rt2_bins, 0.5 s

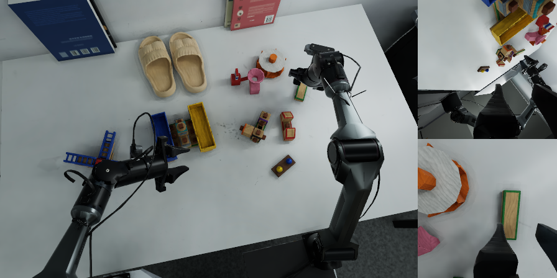R 504 -401 66, 20 -15 -97, -47 -88 4, 49. L 301 42 180, 18 -78 -60, 80 -24 55, 47. Camera 118 13 930, 29 -6 -96, -19 -98 0

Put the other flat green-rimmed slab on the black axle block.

0 128 128 128 129 128 129 128 128 128 128 128 128 128 134
